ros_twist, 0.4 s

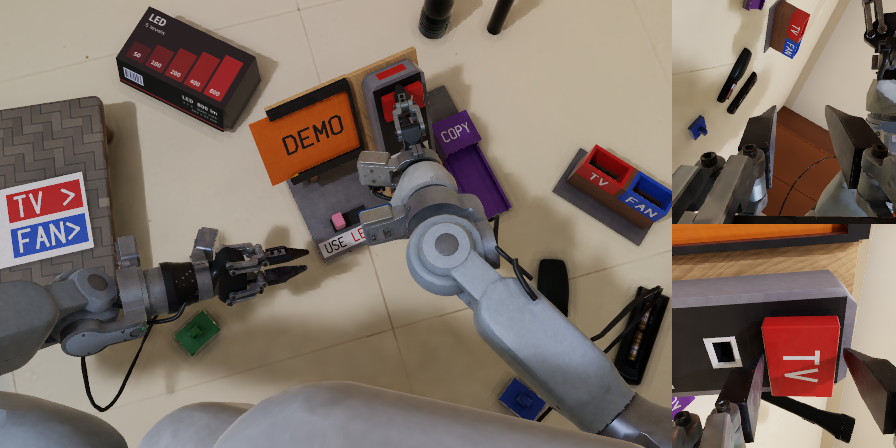R 538 34 218, 83 28 -48, 40 30 86, 54. L 284 130 206, 43 -86 -26, 50 0 86, 32. Camera 101 41 1190, 24 5 -97, 20 -98 0

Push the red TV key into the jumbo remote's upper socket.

right_twist: {linear: {x: -0.007, y: -0.006, z: 0.004}, angular: {x: 0.03, y: 0.01, z: 0.01}}
right_gripper: {position: 0.047}
left_twist: {linear: {x: 0.000, y: 0.000, z: 0.000}, angular: {x: 0.00, y: 0.00, z: 0.00}}
left_gripper: {position: 0.033}
